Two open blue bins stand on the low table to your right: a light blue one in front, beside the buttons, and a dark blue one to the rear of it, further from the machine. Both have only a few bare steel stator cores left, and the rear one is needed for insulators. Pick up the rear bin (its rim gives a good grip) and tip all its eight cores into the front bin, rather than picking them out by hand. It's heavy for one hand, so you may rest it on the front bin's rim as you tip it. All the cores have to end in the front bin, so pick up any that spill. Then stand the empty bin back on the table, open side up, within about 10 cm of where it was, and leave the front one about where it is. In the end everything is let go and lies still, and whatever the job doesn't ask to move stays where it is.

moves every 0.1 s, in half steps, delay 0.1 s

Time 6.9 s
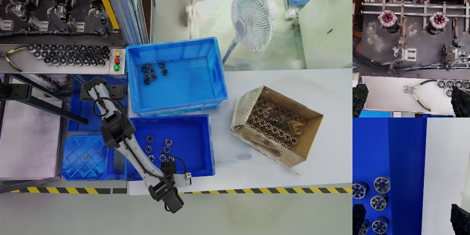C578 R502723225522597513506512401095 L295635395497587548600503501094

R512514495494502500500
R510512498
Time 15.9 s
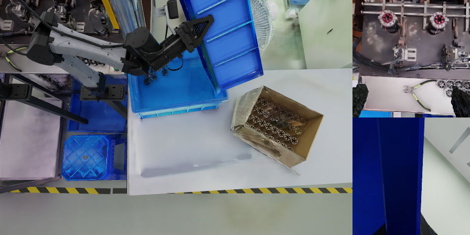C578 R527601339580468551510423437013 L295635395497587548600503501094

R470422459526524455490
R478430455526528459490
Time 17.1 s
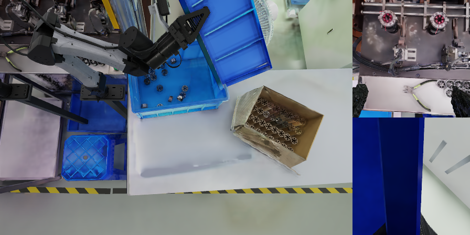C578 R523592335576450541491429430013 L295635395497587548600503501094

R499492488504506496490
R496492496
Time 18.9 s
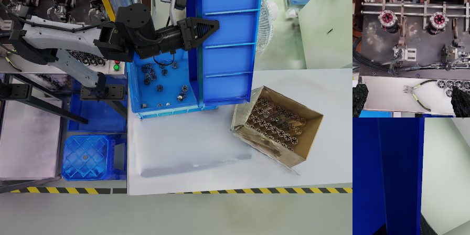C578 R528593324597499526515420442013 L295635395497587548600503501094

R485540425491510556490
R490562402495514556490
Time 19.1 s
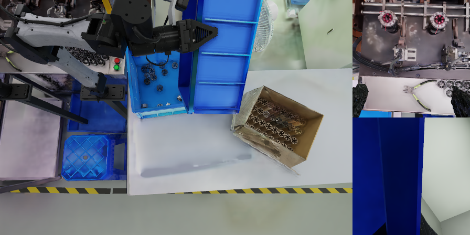C578 R527594317598512518520421443013 L295635395497587548600503501094

R489580386501516556490
R485586385504516552490
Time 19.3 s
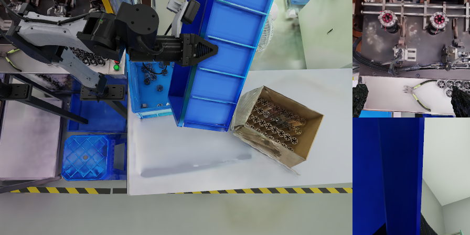C578 R528600303596526505524423441013 L295635395497587548600503501094

R483580393510512546490
R484570405516508539490
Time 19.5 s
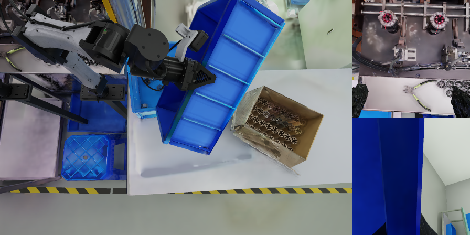C578 R527609288591540492527426438013 L295635395497587548600503501094

R484566415522506537490
R486566421526506535490
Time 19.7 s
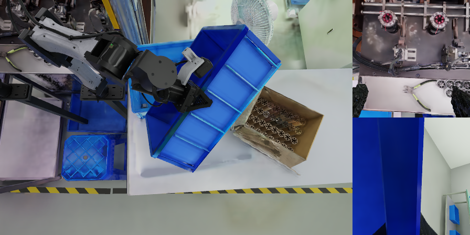C578 R526614278586548484528429435013 L295635395497587548600503501094

R477578427530508535490
R467594431534512536490
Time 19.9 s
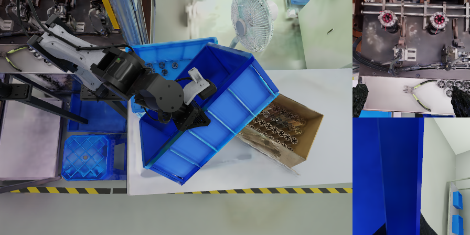C578 R525621264578557475527433430013 L295635395497587548600503501094

R451610440540514536490
R443618447544516534490
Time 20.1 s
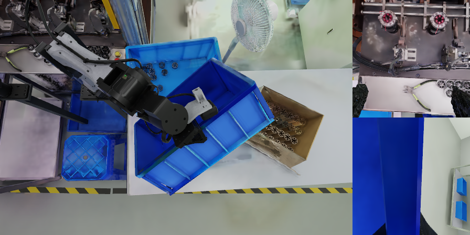C578 R521628253569565468525438426013 L295635395497587548600503501094

R438626455549516530490
R438628463553518528490
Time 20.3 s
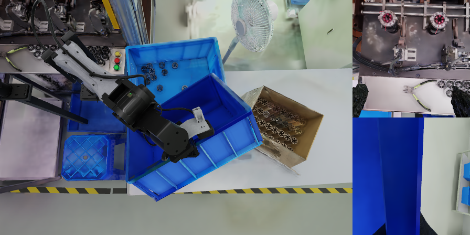C578 R516637243559572464522442421013 L295635395497587548600503501094

R441642477559516525490
R446656490565516527490
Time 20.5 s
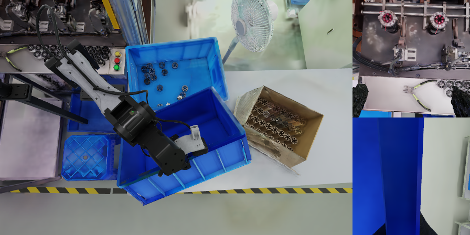C578 R511645235551577461517447417013 L295635395497587548600503501094

R455674518577510528490
R460686542590508532490
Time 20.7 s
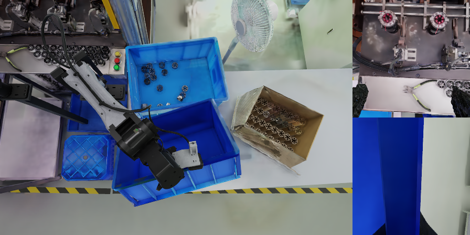C578 R507656227542582462512453412013 L295635395497587548600503501094

R465686568602504531490
R466676590611504529490
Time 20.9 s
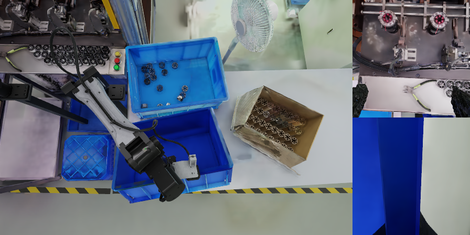C578 R505671223533590470511465407013 L295635395497587548600503501094

R463664610615504523490
R460654630619504519490
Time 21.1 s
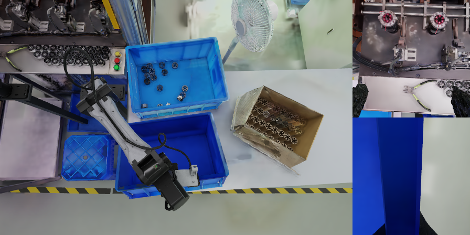C578 R505684219526594478508475403013 L295635395497587548600503501094

R459642650617502513490
R462630666615500509490
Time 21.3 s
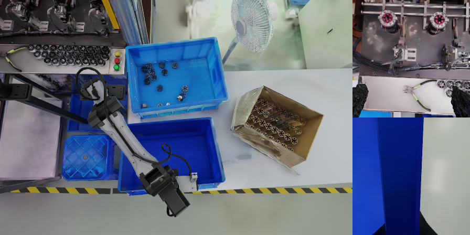C578 R504696217522597486506485401013 L295635395497587548600503501094

R464612674608498507490
R470598676606498503490
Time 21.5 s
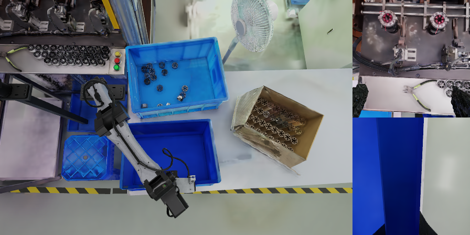C578 R503706218519598494505492400013 L295635395497587548600503501094

R470594668600498501490
R469594662594500502490
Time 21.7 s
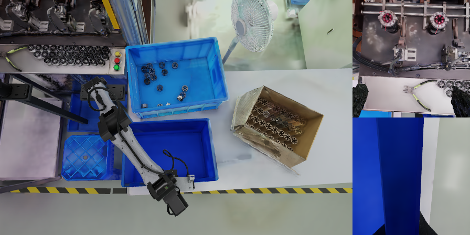C578 R503713220518598499506498400013 L295635395497587548600503501094

R467584654588498502490
R465590646582496506490
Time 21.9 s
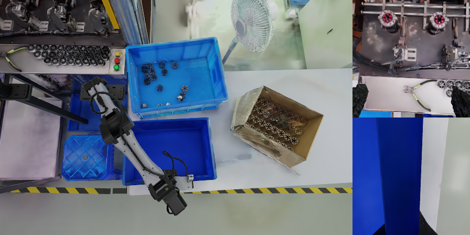C578 R502716220519598503505502400013 L295635395497587548600503501094

R465584646578496506490
R465578644576494509490
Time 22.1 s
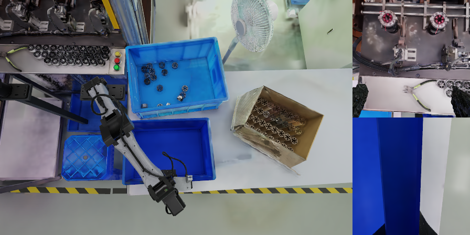C578 R502718220520598504504504400013 L295635395497587548600503501094

R466570642572492509515
R468568642570492509515
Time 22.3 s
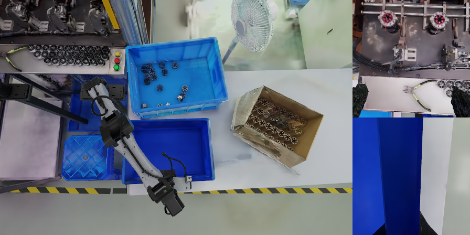C578 R502719220520598505503505400013 L295635395497587548600503501094

R468566642570492509512
R461560654577492511500
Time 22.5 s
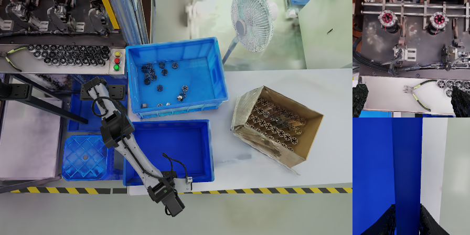C578 R503720218522598503503502400026 L295635395497587548600503501094

R457560658579492512500
R455560658579492514500
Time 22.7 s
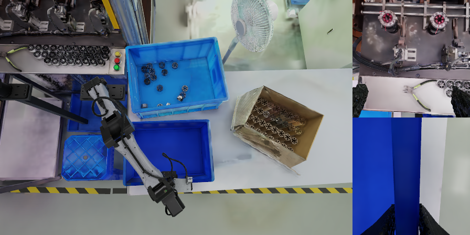C578 R503720219523597504503503400026 L295635395497587548600503501094

R453536646571490515500
R452498628559490515500
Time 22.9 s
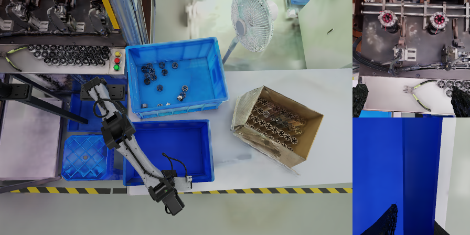C578 R503724220522597507504506400026 L295635395497587548600503501094

R447444621549490512512
R443400615540490508512
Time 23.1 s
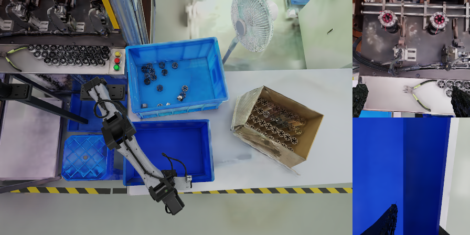C578 R503724221522597507505506400031 L295635395497587548600503501094

R441356607532490505540
R446318595524492499540
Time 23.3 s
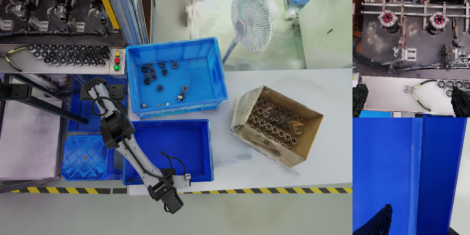C578 R501718223521598507506505400053 L295635395497587548600503501094

R450332590524492499540
R446374597532492505521
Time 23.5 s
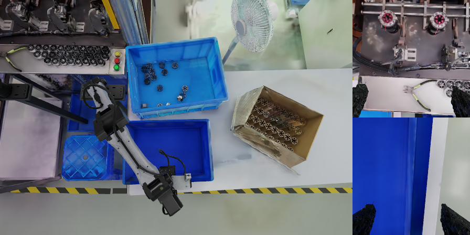C578 R502701221527596498507496400084 L295635395497587548600503501094

R443444603545494512510
R443482603549494514500
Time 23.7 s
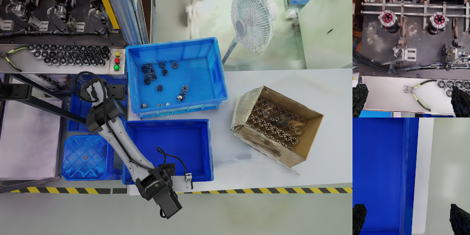C578 R502695221528596496508493401093 L295635395497587548600503501094

R446492599549494514500
R450492596547494512500
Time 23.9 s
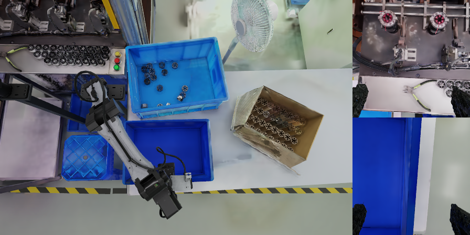C578 R501695222527596497508494401093 L295635395497587548600503501094

R452490594547496512500
R452490594547496512500
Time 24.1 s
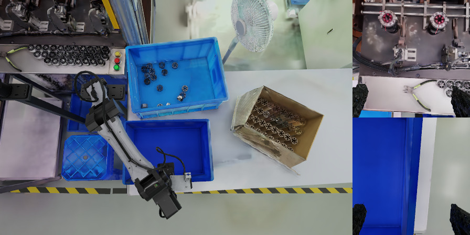C578 R500695222526596498509495400093 L295635395497587548600503501094

R456490592545496510500
R464488586540496508500
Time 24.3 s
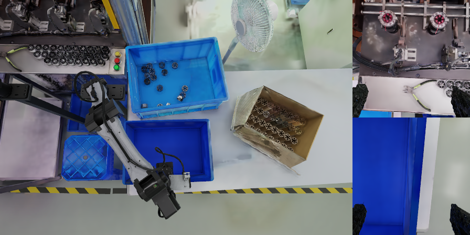C578 R499696224525597501509499400093 L295635395497587548600503501094

R470488579536496508500
R471488573533498511500
